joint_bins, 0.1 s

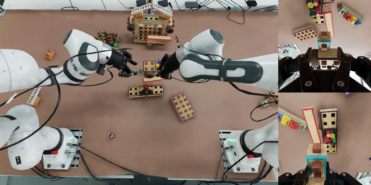R joints 50 -1 1 -135 40 154 108, 343 -36 237, 1 49 -87, -100 1 -1, 32. L joints -71 -12 27 -143 -64 151 -80, 346 88 272, -1 -70 -71, 100 -1 0, 55. Camera -49 58 1044, 33 1 -95, 1 -100 -1

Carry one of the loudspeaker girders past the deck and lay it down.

128 129 128 129 128 129 129 1 126 132 129 129 121 128 134 160
